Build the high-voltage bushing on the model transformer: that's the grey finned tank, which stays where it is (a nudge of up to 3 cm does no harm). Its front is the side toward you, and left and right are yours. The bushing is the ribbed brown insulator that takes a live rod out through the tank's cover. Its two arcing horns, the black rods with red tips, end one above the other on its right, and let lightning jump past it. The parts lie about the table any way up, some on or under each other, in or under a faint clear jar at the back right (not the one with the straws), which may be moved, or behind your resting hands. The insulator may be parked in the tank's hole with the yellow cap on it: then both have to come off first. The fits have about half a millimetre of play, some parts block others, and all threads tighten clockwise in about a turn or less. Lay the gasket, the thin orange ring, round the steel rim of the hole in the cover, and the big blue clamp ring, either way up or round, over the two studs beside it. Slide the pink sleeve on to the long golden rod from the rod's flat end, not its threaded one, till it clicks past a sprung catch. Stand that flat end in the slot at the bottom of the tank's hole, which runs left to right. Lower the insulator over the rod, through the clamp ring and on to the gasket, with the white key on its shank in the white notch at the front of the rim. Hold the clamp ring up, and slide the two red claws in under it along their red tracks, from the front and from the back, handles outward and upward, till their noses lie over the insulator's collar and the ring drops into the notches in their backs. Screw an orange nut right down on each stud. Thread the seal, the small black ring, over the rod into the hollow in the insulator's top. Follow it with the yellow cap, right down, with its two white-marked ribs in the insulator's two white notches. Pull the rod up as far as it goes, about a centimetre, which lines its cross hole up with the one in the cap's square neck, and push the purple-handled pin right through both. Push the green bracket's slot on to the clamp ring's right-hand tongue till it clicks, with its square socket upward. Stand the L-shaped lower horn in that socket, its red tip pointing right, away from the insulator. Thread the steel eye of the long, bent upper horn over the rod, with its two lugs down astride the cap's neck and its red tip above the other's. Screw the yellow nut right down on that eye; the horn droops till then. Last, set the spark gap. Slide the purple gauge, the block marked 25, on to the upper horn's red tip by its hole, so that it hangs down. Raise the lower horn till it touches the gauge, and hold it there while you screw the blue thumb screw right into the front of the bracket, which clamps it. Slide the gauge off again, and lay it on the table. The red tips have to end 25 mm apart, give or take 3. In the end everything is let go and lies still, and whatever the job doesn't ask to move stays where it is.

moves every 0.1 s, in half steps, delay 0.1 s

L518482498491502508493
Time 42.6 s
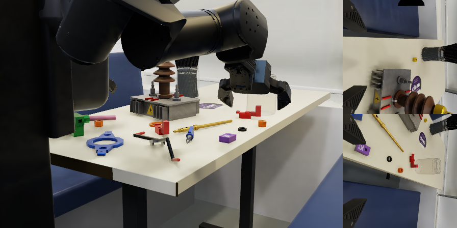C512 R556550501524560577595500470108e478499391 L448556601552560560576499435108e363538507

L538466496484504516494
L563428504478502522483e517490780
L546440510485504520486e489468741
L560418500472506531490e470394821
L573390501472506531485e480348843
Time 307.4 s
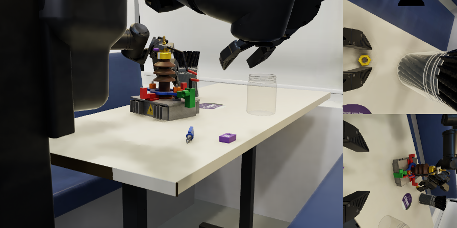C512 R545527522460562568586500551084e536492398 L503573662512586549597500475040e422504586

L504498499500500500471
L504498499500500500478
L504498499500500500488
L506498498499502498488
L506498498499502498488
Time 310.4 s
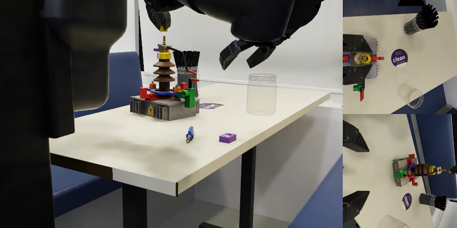C512 R545527522460562568586500551084e536492398 L497501603536587534567500426024e389456594

hold
L502506499
L503510498502500499490
L502514496
L501516494502502499490
L501514497e493494497
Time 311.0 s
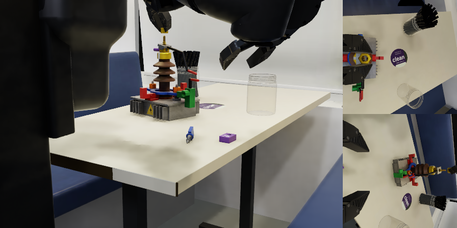C512 R545527522460562568586500551084e536492398 L498502603537586535567501426024e389457594

L501514497e493490497
L498512501
L500512500
L499512498
L499514498
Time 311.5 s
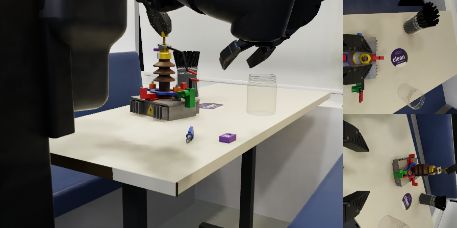C512 R545527522460562568586500551084e536492398 L498506603538586535567501426024e388456594

L499516498
L499516498
L499516498
L500514500
L502514499e497494499
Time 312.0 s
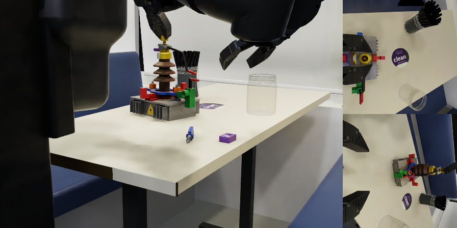C512 R545527522460562568586500551084e536492398 L498509603538586535567501426024e388458594

L501516497e496494498
L500512500
L500512500
L500500500
hold
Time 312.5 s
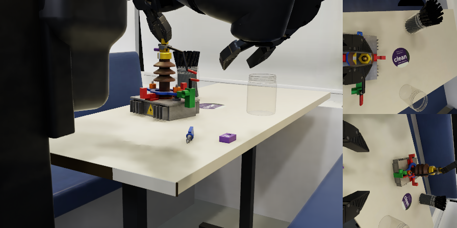C512 R545527522460562568586500551084e536492398 L498511603538586535567501426024e387457594

hold
hold
hold
L500500500500520500490
L501500497500540500490
L500500500500546500490
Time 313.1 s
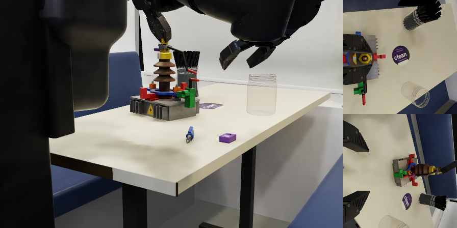C512 R545527522460562568586500551084e536492398 L498511603541586531559501419024e387457594

L500500500500546500490
L500500500497546499490
L500500500497546499490
L500500500500526500490
hold
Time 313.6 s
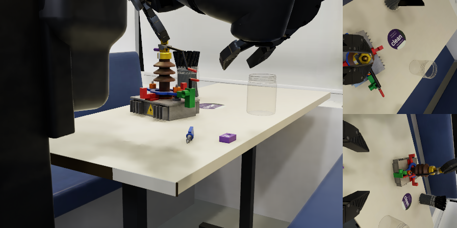C512 R545527522460562568586500551084e536492398 L498511602550586512522501402024e387458594

Le504510502
Le504510502
hold
hold
L502500499500500500514
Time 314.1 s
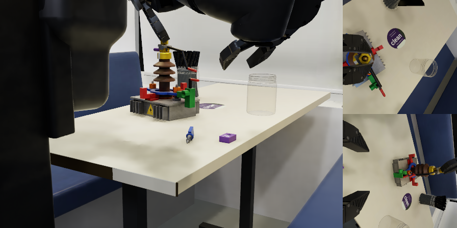C512 R545527522460562568586500551084e536492398 L498511602550586511521501402024e387459595

L503500498500500500508
L502500499500476500513
L500500500500452500508
L496504501498444501506
L496504501498444501500
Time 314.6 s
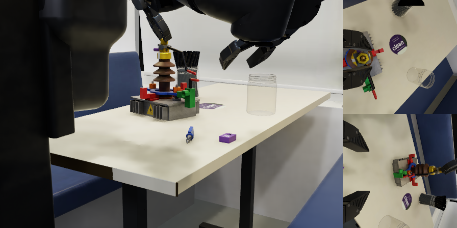C512 R545527522460562568586500551084e536492398 L499511603547586522543500409036e387459595

L496504498500444500500
L497502495501446502500
L498504489498448501500
L499506491500446500500
L499506491500444500493
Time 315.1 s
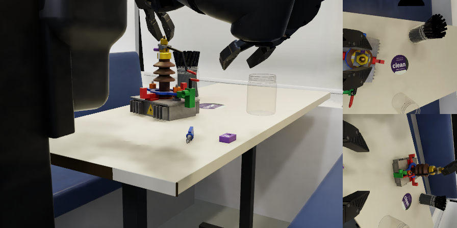C512 R545527522460562568586500551084e536492398 L498510604529586543582500443038e392459595

L499506488498446501493
L500504493498470501494e540468492
L499498498503494501500
L499498503502500499479
L500502500500500500479
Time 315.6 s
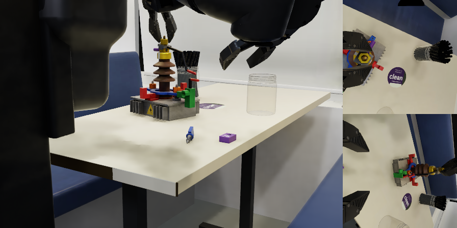C512 R545527522460562568586500551084e536492398 L498511603515586549595501469029e401455594

L500502500500520500484e474474493
L502504499500540500487e449472493
L501502502500546500488
L503502501499548498488
L503502501499548498490
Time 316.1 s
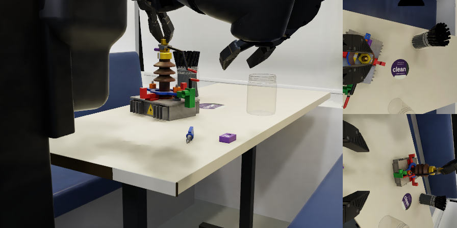C512 R545527522460562568586500551084e536492398 L498512603527586543583501445024e393452593

L500500500500500500490
L500500500500500500490
L504500495502512499490
L498498501499506498490
hold
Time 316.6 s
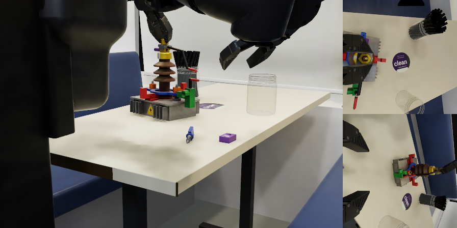C512 R545527522460562568586500551084e536492398 L498512603533586539575501434024e389452593

hold
L500500500499520498490
L502500499499538498490
L501500502497542499490
L501500502498542501490
L501500502499542498490
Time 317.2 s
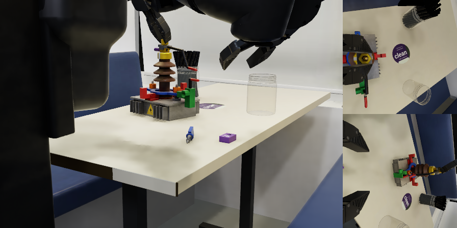C512 R545527522460562568586500551084e536492398 L498512602542586529556501417024e386453593

L502500499499542498490e501516504
L502500499498542501490
L502500499498542501490
L503498501499524498490
hold
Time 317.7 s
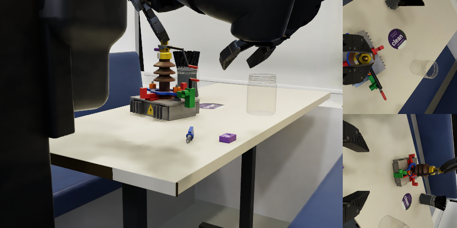C512 R545527522460562568586500551084e536492398 L498512602550586512522501402024e386455593

hold
hold
L502500499500500500514
L502500499500500500508
L501500502500476500513
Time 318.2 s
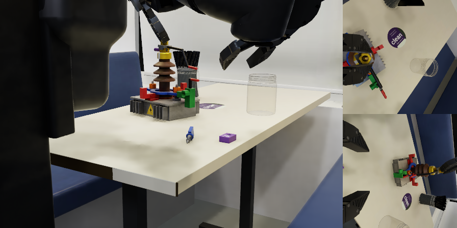C512 R545527522460562568586500551084e536492398 L498512602550586511520500402028e386455594

L501500502500452500508
L496504501501444502506
L494502499501444502500
L495502496498446501500
L497502495498446501500e523512506
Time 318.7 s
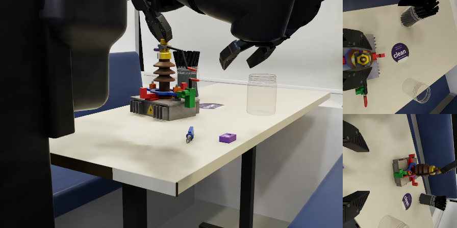C512 R545527522460562568586500551084e536492398 L498511604541586531561500421038e387455593

L497504492501446502500e536510507
L501506487498448501500
L499504488498448501493
L498504494498444501493
L499506491498468501494e543480495
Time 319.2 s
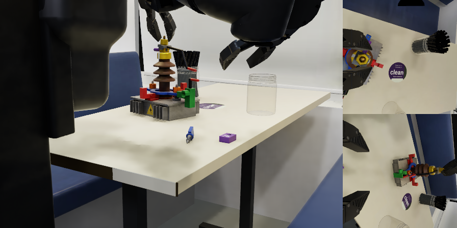C512 R545527522460562568586500551084e536492398 L497510604520586548592500461035e396455595

L502506492498494501500e514482496
L498500501503500501479
L500500500501500502479
L501504497500522500484e474476493
L501504497500540500487e449478493
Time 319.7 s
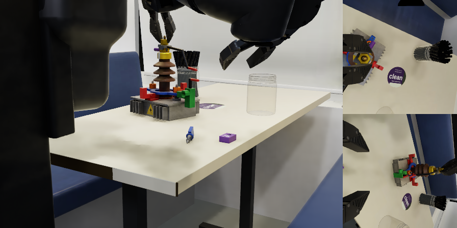C512 R545527522460562568586500551084e536492398 L498511603517586548594500466024e400453594

L497504499500548500487
L499504498501548502487
L499504498498546501490
L499504498498546501490
L500504500498548501490
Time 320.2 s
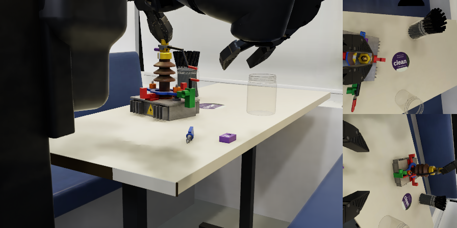C512 R545527522460562568586500551084e536492398 L498512603536586538572500431024e388451593

L499502498500548500490
L499502498500546500490
L499502498498546501490
L499502498498546501490e507520507
L499502498498546501490e510526508
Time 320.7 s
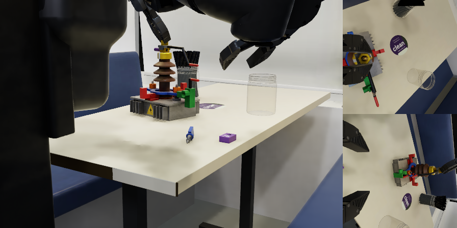C512 R545527522460562568586500551084e536492398 L498512602548586519535501406024e385452592

L499502498497526499490
L500502500
hold
hold
hold
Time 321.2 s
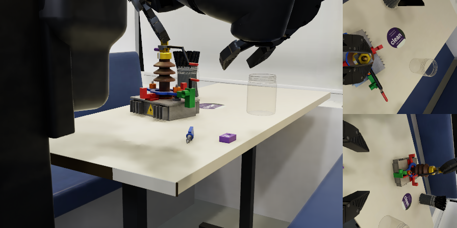C512 R545527522460562568586500551084e536492398 L498512602551586511520500402024e386455593

L499502498501500502514
L499500498501500502508
L500500500500476500513
L498498501500452500508
L496500501499444503506
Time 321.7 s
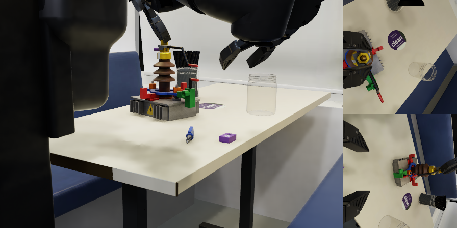C512 R545527522460562568586500551084e536492398 L499512602549586517533500405034e386455593

L496500501501444502500
L498500497501446502500
L497502492500448500500
L498500494500446500500e536508507
L497504492499446503500e548504506
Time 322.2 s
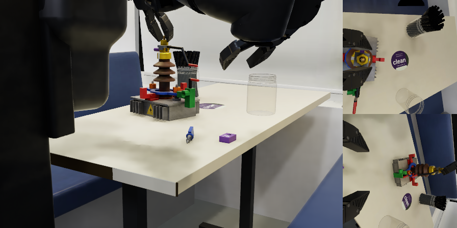C512 R545527522460562568586500551084e536492398 L498511604536585538572500431038e388454593

L501502487498446501493
L501500490500446500493
L499504491498470501494
L500506493498494501500e514486496
L498502501500500500479e501478494
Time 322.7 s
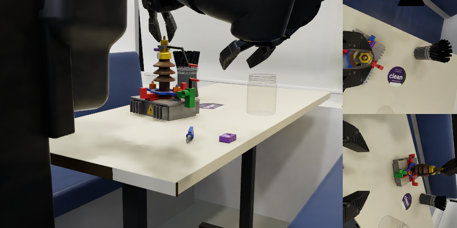C512 R545527522460562568586500551084e536492398 L498511603516586548595500469032e400454594

L498498501503500501479
L501502497501520502484
L502504496500540500488e453486495
L500502500500546500488e445488494
L497502499501548502488
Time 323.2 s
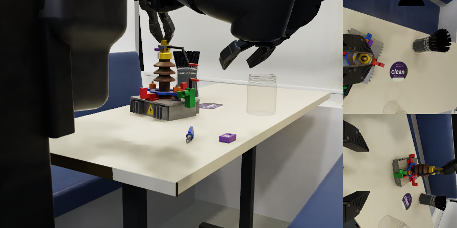C512 R545527522460562568586500551084e536492398 L498512603525586545588500452024e395451593

L499502498498548501490
L499502498498546501490
L498502501498546501490
L499504498498548501490
L499504498498546501490
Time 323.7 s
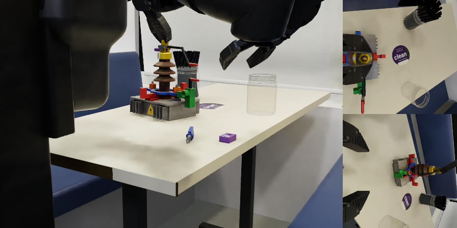C512 R545527522460562568586500551084e536492398 L498512603540586533562501422024e386451592

L499502498500546500490e499518506
L499502498500546500490e504522507
L499502498498546501490
L500500500500500500490
L500500500500500500490
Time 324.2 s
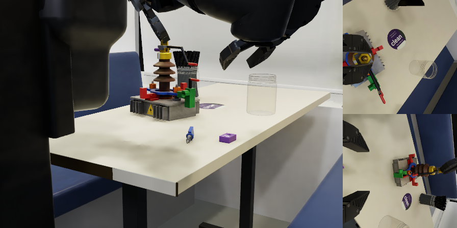C512 R545527522460562568586500551084e536492398 L498512602550586514526501403024e386454593

L499502498500512500490
hold
hold
hold
R499514506497512499500 L500502500500500500514
